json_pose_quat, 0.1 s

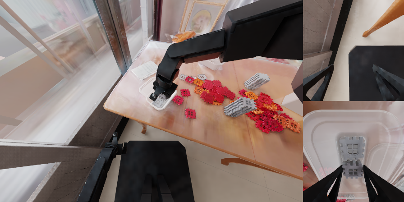R 485 -39 30, 0 0 -100, 61 79 0, 52. L 251 265 -295, 30 0 -95, -1 -100 0, 99. Base. Camera 219 24 422, 50 0 -86, 0 -100 0
{"right": {"position": [0.485, -0.039, 0.030], "rotation": [0.002, 0.324, 0.946, 0.001], "gripper": 0.052}, "left": {"position": [0.251, 0.265, -0.295], "rotation": [0.000, -0.989, 0.004, -0.151], "gripper": 0.099}, "base": [0.000, 0.000, 0.000]}

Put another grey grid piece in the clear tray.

{"right": {"rotation": [0.001, 0.322, 0.947, -0.001], "gripper": 0.065}, "left": {"position": [0.251, 0.266, -0.295]}}
